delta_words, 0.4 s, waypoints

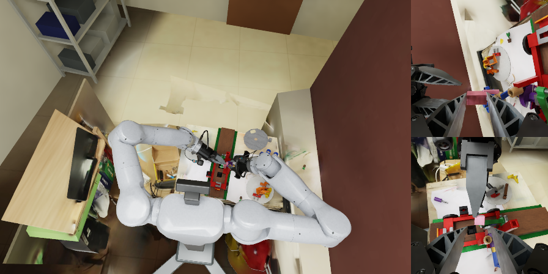R 151 1126 456, -54 77 34, 41 -12 91, 30. L 118 1145 473, 84 41 -35, -33 90 27, 25. Camera 1355, 2 88 48, 100 -2 0

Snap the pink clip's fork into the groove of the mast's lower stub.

R left 9 down 16 away 6 tipnear 1 open 1 L right 0 close 25
